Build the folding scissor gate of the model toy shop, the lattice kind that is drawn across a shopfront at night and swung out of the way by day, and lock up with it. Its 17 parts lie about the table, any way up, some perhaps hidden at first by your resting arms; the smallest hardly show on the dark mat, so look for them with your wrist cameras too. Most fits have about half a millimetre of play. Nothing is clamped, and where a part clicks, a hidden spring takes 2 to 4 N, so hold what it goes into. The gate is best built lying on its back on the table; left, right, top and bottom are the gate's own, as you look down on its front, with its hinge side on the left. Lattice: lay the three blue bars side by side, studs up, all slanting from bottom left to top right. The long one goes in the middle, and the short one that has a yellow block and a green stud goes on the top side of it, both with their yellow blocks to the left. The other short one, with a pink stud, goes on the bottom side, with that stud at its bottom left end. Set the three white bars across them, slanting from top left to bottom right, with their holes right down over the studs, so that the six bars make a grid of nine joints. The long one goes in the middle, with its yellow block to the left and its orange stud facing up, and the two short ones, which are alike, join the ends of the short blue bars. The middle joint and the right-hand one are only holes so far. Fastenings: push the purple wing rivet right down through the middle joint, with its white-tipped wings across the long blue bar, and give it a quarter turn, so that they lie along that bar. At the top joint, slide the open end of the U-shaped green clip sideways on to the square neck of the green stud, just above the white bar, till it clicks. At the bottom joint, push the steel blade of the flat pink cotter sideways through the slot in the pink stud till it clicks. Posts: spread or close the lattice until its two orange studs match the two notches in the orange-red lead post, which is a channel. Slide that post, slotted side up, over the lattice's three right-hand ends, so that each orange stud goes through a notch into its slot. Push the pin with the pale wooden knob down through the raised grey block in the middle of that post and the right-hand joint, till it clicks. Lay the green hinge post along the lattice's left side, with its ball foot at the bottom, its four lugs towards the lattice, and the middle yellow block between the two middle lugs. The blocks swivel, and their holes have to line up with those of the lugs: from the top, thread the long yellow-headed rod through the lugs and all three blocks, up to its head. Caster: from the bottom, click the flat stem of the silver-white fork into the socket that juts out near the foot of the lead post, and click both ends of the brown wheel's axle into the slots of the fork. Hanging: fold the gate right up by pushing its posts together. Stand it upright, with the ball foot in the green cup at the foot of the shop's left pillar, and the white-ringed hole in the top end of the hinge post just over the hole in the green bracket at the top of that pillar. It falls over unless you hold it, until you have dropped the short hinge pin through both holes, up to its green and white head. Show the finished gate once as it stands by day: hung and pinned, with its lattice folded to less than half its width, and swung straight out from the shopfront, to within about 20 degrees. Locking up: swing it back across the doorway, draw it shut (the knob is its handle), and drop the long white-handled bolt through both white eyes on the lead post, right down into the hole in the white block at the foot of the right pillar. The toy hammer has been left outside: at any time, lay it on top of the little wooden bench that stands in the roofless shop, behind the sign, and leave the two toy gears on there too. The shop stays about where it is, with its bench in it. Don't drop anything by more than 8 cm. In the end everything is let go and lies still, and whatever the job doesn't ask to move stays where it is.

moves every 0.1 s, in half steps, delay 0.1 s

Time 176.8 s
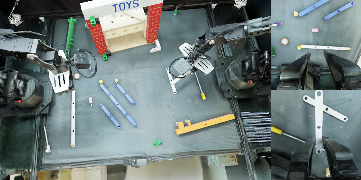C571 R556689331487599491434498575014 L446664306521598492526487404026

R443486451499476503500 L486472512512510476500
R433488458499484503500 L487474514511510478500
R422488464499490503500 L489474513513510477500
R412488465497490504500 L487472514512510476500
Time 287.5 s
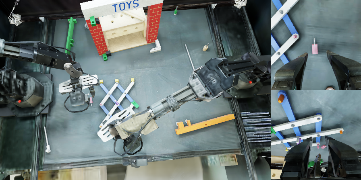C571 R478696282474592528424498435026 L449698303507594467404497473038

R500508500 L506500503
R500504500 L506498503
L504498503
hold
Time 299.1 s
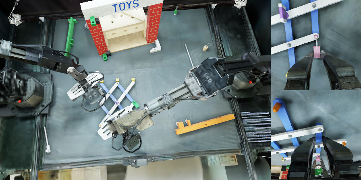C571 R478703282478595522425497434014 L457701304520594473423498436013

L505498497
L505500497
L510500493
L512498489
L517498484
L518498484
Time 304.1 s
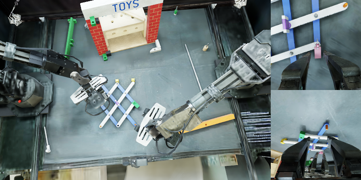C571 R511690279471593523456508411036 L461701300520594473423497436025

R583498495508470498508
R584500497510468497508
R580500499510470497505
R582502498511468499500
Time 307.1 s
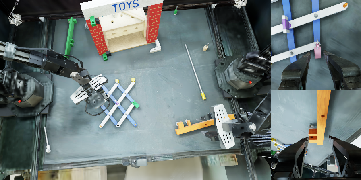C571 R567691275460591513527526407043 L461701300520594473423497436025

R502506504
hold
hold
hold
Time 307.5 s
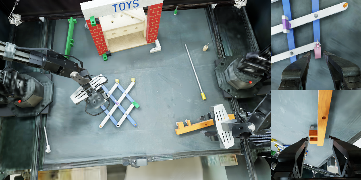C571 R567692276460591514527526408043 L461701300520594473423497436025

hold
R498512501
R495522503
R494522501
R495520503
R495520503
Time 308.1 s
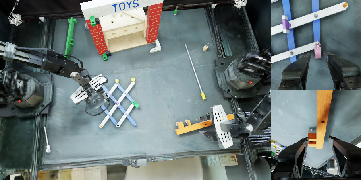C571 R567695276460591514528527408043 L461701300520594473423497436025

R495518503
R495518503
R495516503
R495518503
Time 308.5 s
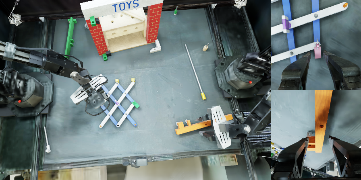C571 R567698275460590514528527408043 L461701300520594473423497436025

R496512505
R496506505
R496502505
R495500503
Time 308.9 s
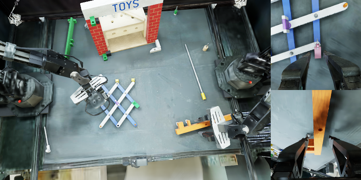C571 R567700276460591514528527408043 L461701300520594473423497436025

R496500505
R496500505
hold
R498500501500502500467
R500500500500502500467
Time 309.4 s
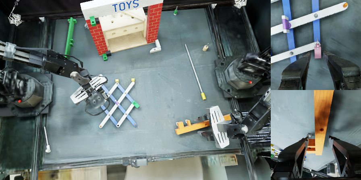C571 R566700276460591514528527408032 L461701300520594473423497436025

R499500498500500500479
R499500498500500500492
R499500498500500500492
R500500500500500500492
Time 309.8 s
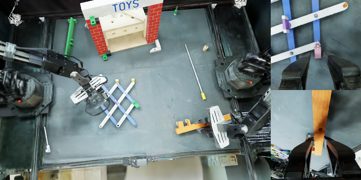C571 R566700276460591514527527408019 L461701300520594473423497436025

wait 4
R502478499 L500488500
R501452497 L500476500
R499456494 L500460500
R498472492 L503450501
R490482498485508501490 L511458499507514501500
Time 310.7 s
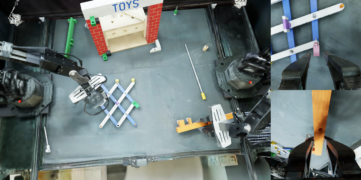C571 R567695277461591516527527408019 L460697300519594472423497436025

R479480504471518501490 L519470497515528503500
R472478512465526502490 L523478492519538506500
R472480515462530502490 L521486489520540508500
R474482516463530503490 L522488491522540507500
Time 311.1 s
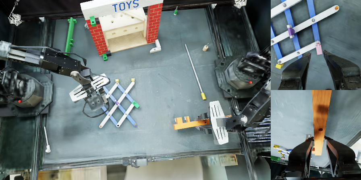C571 R563692278461592505514511402019 L463693299511597479412500452025

R474482516463528503490 L522488491522542507500
R474484516463528503490 L525488492523542506500
R473482517463530503490 L526488493524540508500
R472482515464530505490 L526486493524542508500
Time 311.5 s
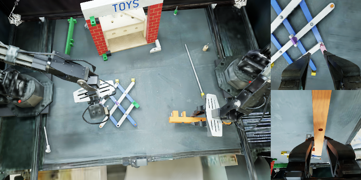C571 R558690280459591492496490401019 L466691299503599490403501475025

R472482515464530505490 L525486492523542506500
R470482516463530506490 L526486493525540505500
R470480516463530508490 L526484493525540505500
R470480516463532508490 L525484492526540507500
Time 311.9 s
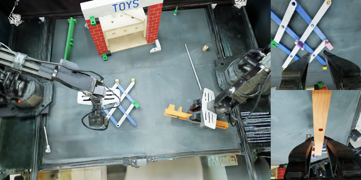C571 R552687283454587482479469407019 L470689299499600505400499500025

R470480516463530508490 L526484493528538506500
R465482516463530508490 L528484492527538504500
R465482516463530508490 L528482492529538503500
R464482517463532508490 L528482492529538503500
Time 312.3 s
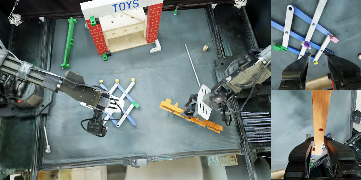C571 R546684286446580474465450421019 L474687298498598521403494522025

R465482519463532508490 L528482492529538503500
R465482519463530508490 L528482492530538502500
R465482519463530508490 L529482494532536501500
R465484516463530508490 L530482493531536499500
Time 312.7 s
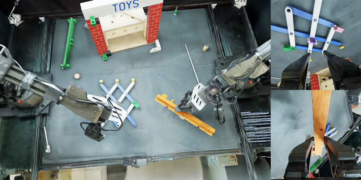C571 R540681290438572469454434440019 L479684298503593538410486542025

R467486515462530509490 L530482493531536499500
R470490516461530507490 L530480493533536499500
R470490516461530507490 L532480492533536499500
R468490517462530509490 L532480492535536498500
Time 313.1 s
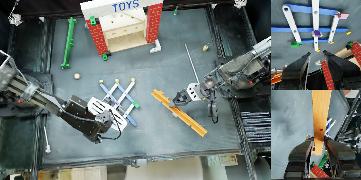C571 R534679293429562466449422465019 L484682297513584552421477557025

R470490516462530509490 L532480492535534498500
R466492518462530509490 L534478491536534495500
R467492519462530509490 L534478491535534493500
R465490520463530511490 L533478490537534492500
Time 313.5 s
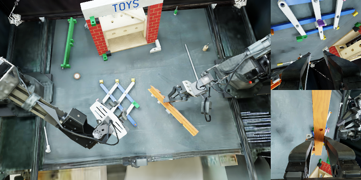C571 R528678296421551467449414491019 L490678296527572564433466566025

R464490521464530512490 L532480492537532494500
R462490522462530513490 L534480491541528497506
R461490525463532515490 L537480489545526499506
R461492525464532517490 L542476489545524499508
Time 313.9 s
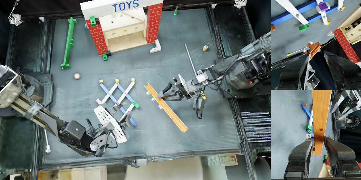C571 R522676299412539472456412518019 L497676294540556573444452568030

R461492525465530519490 L546472485544524497505
R473490514475518513490 L546470485546524496507
R487488505487508509490 L548470484546524496505
R493488499494504505490 L547472482545524495507
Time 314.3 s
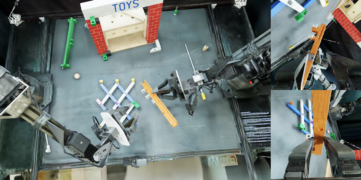C571 R518676302407530478464413534019 L505672292551537578453435561039

R493488499496504505490 L547470482545522495505
R495490498 L545472483542522494500
R495490496 L540474486536518495500
R495492496 L533474490531516495500
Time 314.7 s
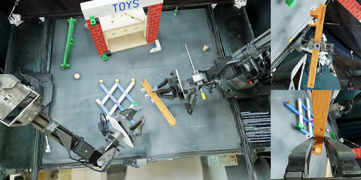C571 R517676303406529480466413536019 L512669289561518577459423550043

R497494495 L521478493521510496500
R500496496 L518480495516508496500
R500498496 L517480498516506496500
L519478497518506495500
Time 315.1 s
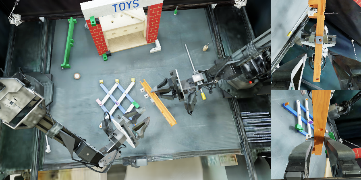C571 R517675303406528479466413536019 L516668287566510575462419544043

L520478499518506495500
L521480501519508497500
L518480504516506496500
L512482505512502496500
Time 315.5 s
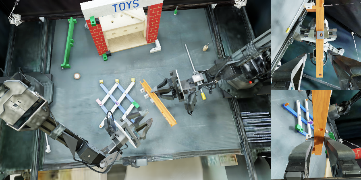C571 R517675303406528479466413537019 L519666286569503572463416539043

L508484507507500496500
L505484506
L505484509
L503484510
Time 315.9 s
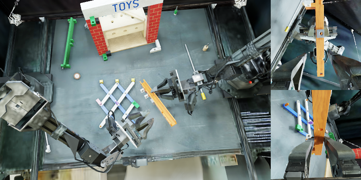C571 R517675303406528479466413537019 L519666285570502572463415538043

L503484510
L502486508
L502488504
L501490502
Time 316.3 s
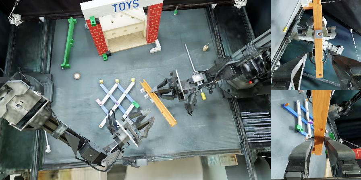C571 R517675303406528479466413537019 L519665287569500572462415536043

L500494500
L500494500
L500494500
L500494500
L500494500
L500496500
hold
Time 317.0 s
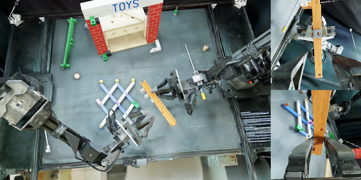C571 R517675303406528479466413537019 L519665287569500572462415536043

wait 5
L512496510499504503500
L520492517500506504500
L521492518502506504500
L517498520
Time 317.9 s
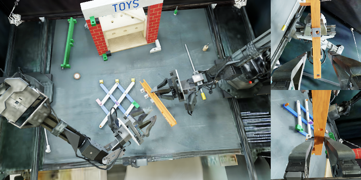C571 R517675303406528479466413537019 L523663288571501571463415538043

L514504513
L512504510
L508504507
L508504507
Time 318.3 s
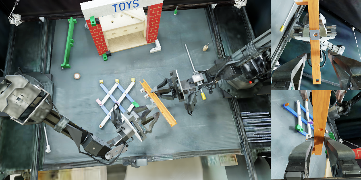C571 R517675303406528479466413537019 L525663291571501570464415537043

L511504508
L512504510
L510506506
L505508502
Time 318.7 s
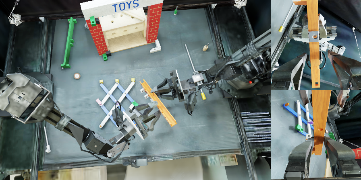C571 R517675303406528479466413537019 L526662293571501570464415538043

L502508499
L502510495
L501508497
L501510497
L502508499
L502508499501500502466
L500508500501500502466
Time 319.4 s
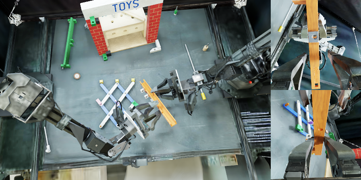C571 R517675303406528479466413537019 L527662292571500570464415537031

L500506500501500502479
L498502501500500500491
L498502501500500500490
L498502501500500500490
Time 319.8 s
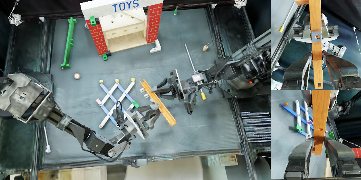C571 R517675303406527480467413537019 L527663292572501570464414538020

hold
hold
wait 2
R502502499502498499524
R502502499502498499524
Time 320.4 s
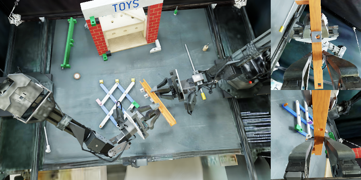C571 R517675303406528479466413537025 L527663292572501570464414538020

R501500502500500500518
R500500504
R498500505
hold
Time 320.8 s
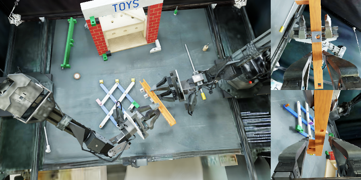C571 R517675302406528479466413536042 L527663292572501570464414537020

hold
R520494508
R540488511
R552482513
R557484513
R539492505 L476482497493494504490
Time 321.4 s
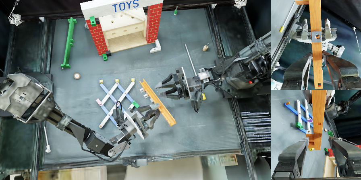C571 R524672305406527479467413537042 L527663292572501570464414537020

R518498500 L452464491485490506490
R508504498 L436440486479488507490
R504504498 L450444479484494504490
R486508503491504491500 L444454480480492508490
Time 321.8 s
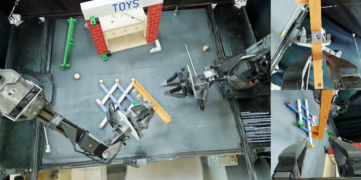C571 R526671305406527479467413537042 L519658291567510573465416543020

R469512510482510482500 L433464479473488514490
R465510511482512482500 L440466480474488511490
R457512518478516480500 L451482476477486517490
R448514518474518475500 L460496480477482525490
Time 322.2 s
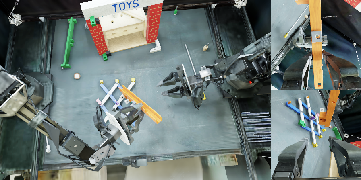C571 R522674306408535481460422548042 L509657290559525577470419550020

R440514523470522473500 L469498484475476529490
R437514522470524473500 L477496483475476529490
R437514522473524474500 L482502482473476530490
R437514522473524474500 L484516482474478532490
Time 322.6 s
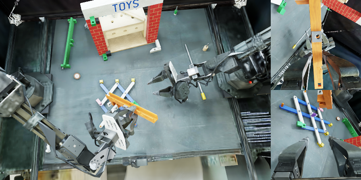C571 R512677309413547485456440567042 L503658287542545579477421557020

R435514523473526474500 L484526483472478533490
R435514523473528474500 L487528484470480534490
R435512523474528473500 L488532481467482533490
R436512524474530473500 L490536481467484531490
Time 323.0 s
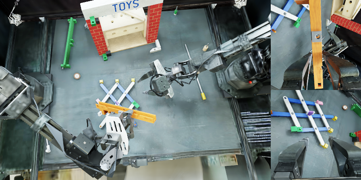C571 R503681312420560489459460582042 L499664285521563575486427566020

R434510525475530475500 L492538480464486530490
R433510528476532476500 L492540480462486531490
R432508524478534475500 L493540479460488528490
R432506526481534476500 L494540476459490526490
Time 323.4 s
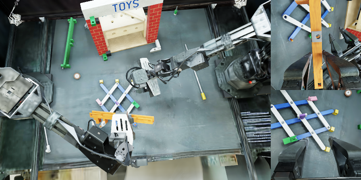C571 R492685315430571493472481594042 L497672282502579561492439579020

R431506527484534479500 L493540474457492525490
R432506529485536481500 L493540474456494523490
R432504529485538481500 L493538474455494521490
R432502529488538481500 L497540472454496520490
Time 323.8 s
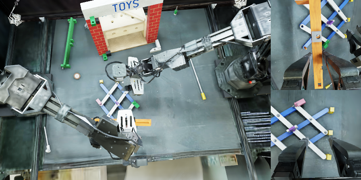C571 R482689318441581499491494599042 L494680279486590541496458591020

R431500527489540483500 L497540472452498516490
R430498525490542485500 L495540473451498514490
R444494518491542487500 L493540474450498513490
R461490511493540486500 L492538472450498513490
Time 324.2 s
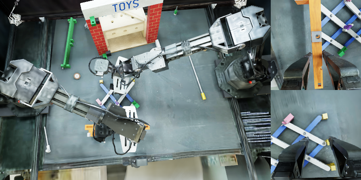C571 R472693322453588507516501599042 L493689275476596516498483599020

R471486504494540488493 L496538479463498508490
R473482500496542488492 L496538484479498504490
R476482492497540490491 L497538486489498501490
R478480489497540490495 L497534486494500501490
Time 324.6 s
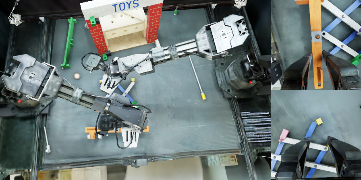C571 R469695323465592515543502590034 L492696273473596502498497600020

R479478491501542493500 L499524489
R478476493502544495500 L499516489
R478478493503542496500 L499508489
R480478492503542496500 L499506489
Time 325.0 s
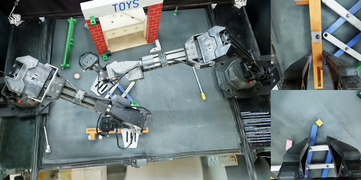C571 R467696322476595522566499575032 L492699273473596502498497600020

R484482495504530498500 L499502489
R487486496503516501500 L499500489
R490484498502506504500 L499500489
R491482500501502506500 L499500489
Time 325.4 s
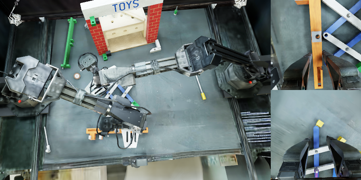C571 R466698321483595526576496565032 L492700273473596502498498600020

R491482500501500506500 L500500491
R493484499 L501500493
R496486500 L500500496
R496484500
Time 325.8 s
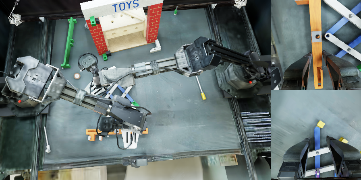C571 R466698321482595526576497565032 L492700272473596500498499600020

R496482500
R496482502
R496480500
R496478500
R496480500
